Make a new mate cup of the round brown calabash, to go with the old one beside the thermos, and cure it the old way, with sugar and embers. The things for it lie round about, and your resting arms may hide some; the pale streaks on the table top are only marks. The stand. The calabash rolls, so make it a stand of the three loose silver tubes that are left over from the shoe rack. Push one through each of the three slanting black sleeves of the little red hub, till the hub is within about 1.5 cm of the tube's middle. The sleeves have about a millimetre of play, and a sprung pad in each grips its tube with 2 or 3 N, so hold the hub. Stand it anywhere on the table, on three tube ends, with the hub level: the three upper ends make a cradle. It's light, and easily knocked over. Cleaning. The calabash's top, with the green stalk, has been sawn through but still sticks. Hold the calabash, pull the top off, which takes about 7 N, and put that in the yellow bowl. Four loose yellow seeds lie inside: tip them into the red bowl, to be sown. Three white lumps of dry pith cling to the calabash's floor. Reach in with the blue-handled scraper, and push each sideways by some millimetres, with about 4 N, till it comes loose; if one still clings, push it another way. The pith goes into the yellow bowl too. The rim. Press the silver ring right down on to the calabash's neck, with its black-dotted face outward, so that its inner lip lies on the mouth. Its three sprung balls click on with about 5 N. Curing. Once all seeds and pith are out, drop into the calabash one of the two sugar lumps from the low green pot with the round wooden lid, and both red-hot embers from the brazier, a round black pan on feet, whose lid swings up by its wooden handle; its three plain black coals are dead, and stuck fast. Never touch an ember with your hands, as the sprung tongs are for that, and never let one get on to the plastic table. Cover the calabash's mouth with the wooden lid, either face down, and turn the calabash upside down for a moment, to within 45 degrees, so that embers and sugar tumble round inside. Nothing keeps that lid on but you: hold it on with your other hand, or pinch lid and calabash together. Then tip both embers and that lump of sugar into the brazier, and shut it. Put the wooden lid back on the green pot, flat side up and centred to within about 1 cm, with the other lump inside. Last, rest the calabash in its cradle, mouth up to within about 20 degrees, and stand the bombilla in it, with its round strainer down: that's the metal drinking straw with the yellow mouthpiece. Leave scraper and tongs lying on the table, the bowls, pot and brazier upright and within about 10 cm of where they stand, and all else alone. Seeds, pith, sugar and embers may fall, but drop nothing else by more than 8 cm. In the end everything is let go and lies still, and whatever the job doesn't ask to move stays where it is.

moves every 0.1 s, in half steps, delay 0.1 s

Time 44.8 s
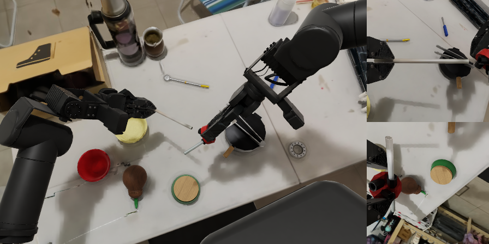C571 R514658297441570460466433434048e607555305 L478671320567572520470551420008e421629225

L506500502
L504498501
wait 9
L506500500502502499494
L512500501502504499494
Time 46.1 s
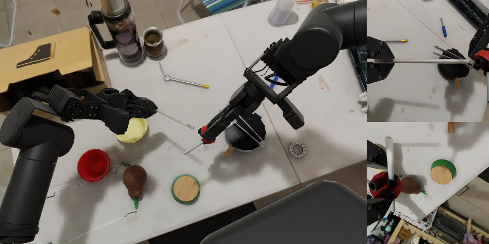C571 R514658297441570460466433434048e607555305 L480671320568571521470552420008e421629225

L510502501
L509500498
L509496498500502500494
L509498498
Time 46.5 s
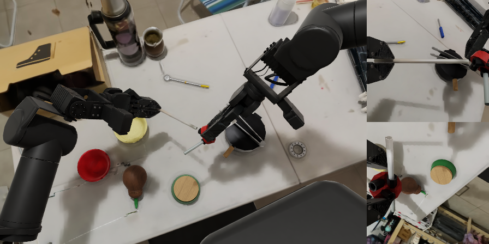C571 R514658297441570460466433434048e607555305 L482671320569570520469553421008e422629226

L504500499
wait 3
L497500497
L495498496501500502494
L499498496
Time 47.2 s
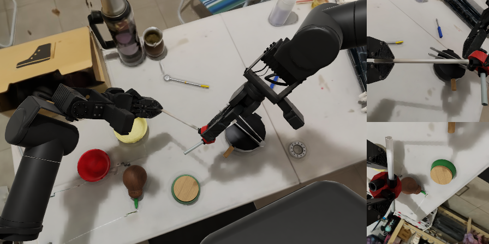C571 R514658297441570460466433434048e607555305 L483670320569570520468553421008e422630226

L502500494
L502500494
L499502496
L499502498
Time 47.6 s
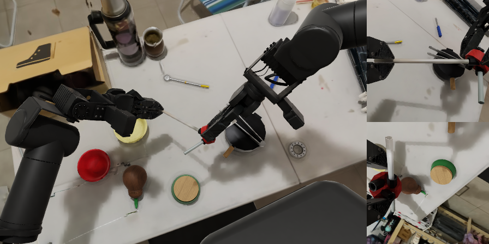C571 R514658297441570460466433434048e607555305 L484670319568570520468553422008e421630225

L501502498
L500500500
L499498498
hold
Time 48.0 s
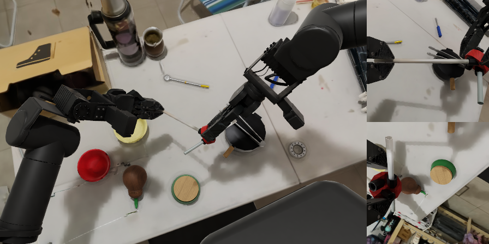C571 R514658297441570460466433434048e607555305 L484670319568570520468553422008e421630225

L499498496
L504498493
L509498492
L506500493
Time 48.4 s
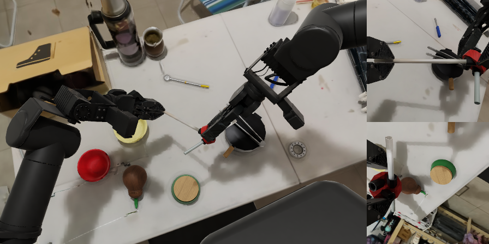C571 R514658297441570460466433434048e607555305 L485669318568570520468553422008e421630224

hold
L496502499
L496502499
L496502499
hold
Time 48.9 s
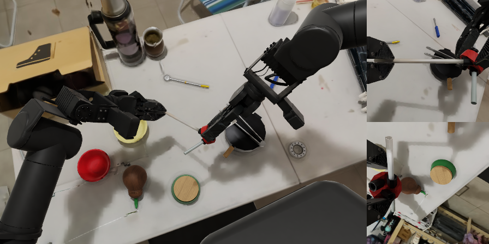C571 R514658297441570460466433434048e607555305 L486669317568570520468553422007e421630224

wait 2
L514494489
L529488479
L539482472
L540482470
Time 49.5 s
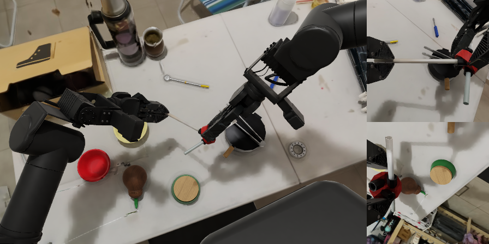C571 R514658296441570460466434434048e607555305 L489668315568571520468553421008e421630222

L540482470
L539482472
L537484473
L532486476
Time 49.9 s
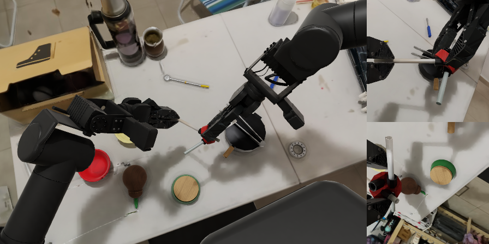C571 R514658297441570460466434434048e607555305 L497664309568571520468553421008e421631219

L526490481
L516494488
L514496489
L514496489
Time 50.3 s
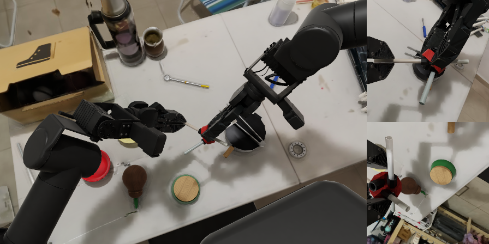C571 R514658297441570460466434434048e607555305 L500662307568571521468553421008e421632217

L516494488
L515494490
L515494490
L515494490
